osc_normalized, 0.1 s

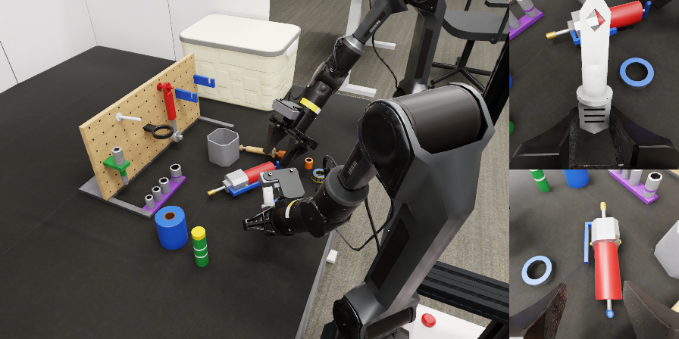R 277 -85 74, 35 60 -72, 82 -57 -8, 61. L 215 113 63, 52 -43 -74, -74 -66 -13, 30. Camera 50 620 639, 29 -71 -64, -93 -38 1

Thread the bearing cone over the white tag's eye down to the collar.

[-0.001, -0.006, -0.001, -0.006, -0.008, 0.002, -0.25, 0.000, 0.000, 0.000, 0.000, 0.000, 0.000, 1.00]
